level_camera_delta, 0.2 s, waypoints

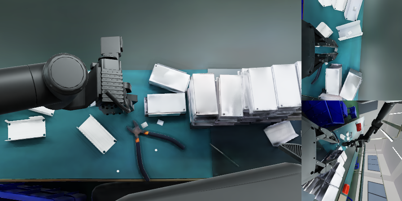R 246 644 27, -75 26 60, 63 0 78, 70. L -80 822 167, 1 100 0, 100 -1 6, 25. Camera 836, 0 97 22, 100 0 0

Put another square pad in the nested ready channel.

R500500500500500500501 L500500500500500500478
